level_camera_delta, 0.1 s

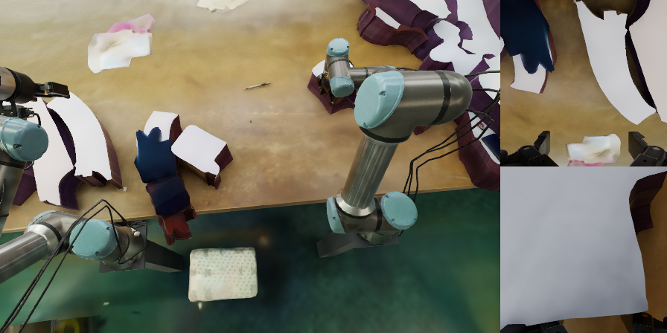R 337 1003 785, 12 99 7, 51 0 -86, 64. L -575 628 505, -5 87 49, -99 0 -11, 87. Camera 1058, -1 91 41, 100 1 0

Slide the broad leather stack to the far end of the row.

R550500571500516500501 L500500500500500500501
